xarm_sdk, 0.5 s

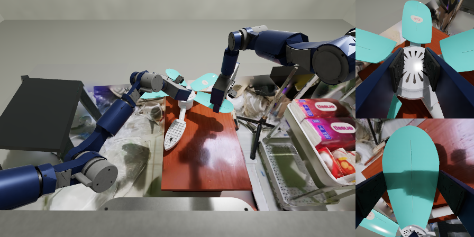R 642 -187 110, 16 -8 -98, -86 48 -18, 73. L 728 -44 109, 55 -56 -62, -70 -71 2, 28. Base. Camera 120 -2 640, 63 0 -77, 0 -100 1
right.set_servo_cartesian([641.7, -187.4, 110.3, -169.7, 0.3, -119.1])
right.set_gripper_position(725)
left.set_servo_cartesian([728.4, -44.3, 108.7, 178.1, -51.7, -43.3])
left.set_gripper_position(279)
base.move(0.0, 0.0, 0.0)

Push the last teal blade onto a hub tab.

right.set_servo_cartesian([645.4, -183.9, 109.8, -169.7, 0.3, -119.1])
right.set_gripper_position(693)
left.set_servo_cartesian([724.9, -44.7, 103.3, 178.7, -50.6, -42.6])
left.set_gripper_position(290)
base.move(0.0, 0.0, -0.1)
